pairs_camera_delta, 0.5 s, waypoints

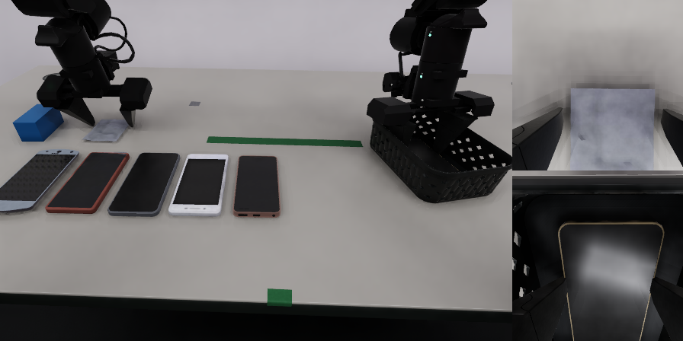R 277 -35 530, 2 88 47, 98 -11 17, 69. L -287 -97 618, 0 59 81, 100 3 -2, 78. Camera 302, 1 -81 -59

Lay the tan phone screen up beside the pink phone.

R: position x=+0 y=-23 z=-17 rotation rx=-0.1 ry=+0.0 rz=-0.1 grip=-11 | L: position x=+25 y=-28 z=-40 rotation rx=+1.0 ry=+4.1 rz=+2.2 grip=+1
